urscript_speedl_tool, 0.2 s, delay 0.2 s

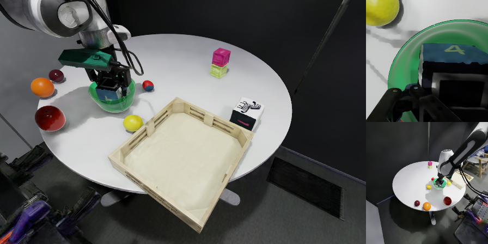R -227 400 520, 1 100 -1, -98 1 22, 72. Camera 462, 2 72 69, 100 -2 0

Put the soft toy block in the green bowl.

speedl(in_tool([0.000, 0.000, 0.000, 0.00, 0.00, 0.00]), a=5)
rq_move(165)
